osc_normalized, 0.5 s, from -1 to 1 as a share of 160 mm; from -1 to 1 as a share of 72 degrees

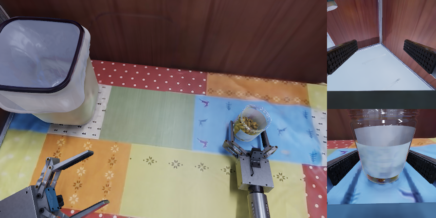R 648 -282 31, 95 -16 -27, -17 -99 0, 91. L 467 120 264, 34 -89 29, 93 36 1, 92. Camera 389 9 721, 42 -4 -91, -5 -100 2

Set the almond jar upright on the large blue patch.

[-0.396, 0.071, 0.234, 0.000, 0.000, 0.000, -1.00, 0.000, 0.000, 0.000, 0.000, 0.000, 0.000, -1.00]
